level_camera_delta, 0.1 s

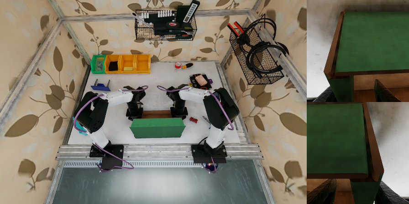R 131 799 305, -1 95 -32, 100 1 -1, 40. L -134 793 302, 7 95 -31, 100 -7 2, 39. Camera 840, -3 87 49, 100 4 0

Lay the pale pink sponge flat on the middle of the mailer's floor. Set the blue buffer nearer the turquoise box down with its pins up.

R503499496498499499501 L491500497497500505501
